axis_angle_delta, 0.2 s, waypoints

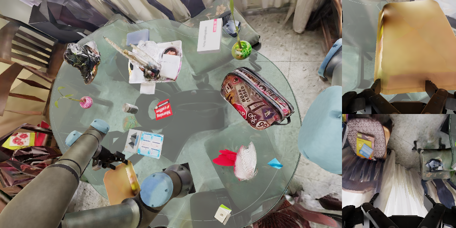R 363 -516 438, 50 -7 -86, 13 99 0, 88. L 187 702 19, -51 1 -86, 4 100 -1, 88. Camera 1 -1 852, 33 33 -89, -36 -82 -44

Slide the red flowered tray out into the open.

left position: -2.6 -2.4 0.1; rotation: 0.03 -0.02 -1.00 5.8
